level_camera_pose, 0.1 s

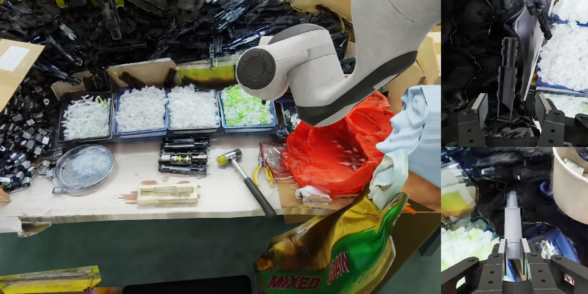R 133 578 759, 25 66 71, 95 -1 -31, 14. L -277 465 872, -2 99 17, 20 17 -97, 50. Camera 727, -1 72 69, 100 2 0
R533644440525566571595499469014 L431616468498599517520517403050

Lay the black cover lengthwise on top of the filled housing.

R533641436526564572594500466000 L431616468498599516520516403050
